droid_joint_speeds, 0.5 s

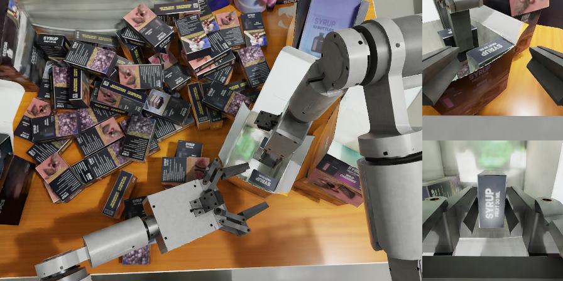R joints 144 -94 -77 -58 -4 110 -49, 519 -223 90, 0 0 -100, 87 -49 0, 25. L joints 57 103 -36 -59 -15 15 -9, 442 -179 102, 35 -85 -40, -92 -38 1, 67. Camera 353 -82 728, 28 -3 -96, -2 -100 2

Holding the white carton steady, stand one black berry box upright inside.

[0.00, 0.00, 0.00, 0.00, 0.00, 0.00, 0.01, 0.56, 0.00, 0.00, 0.00, 0.00, 0.00, 0.00, 0.00, 0.09]
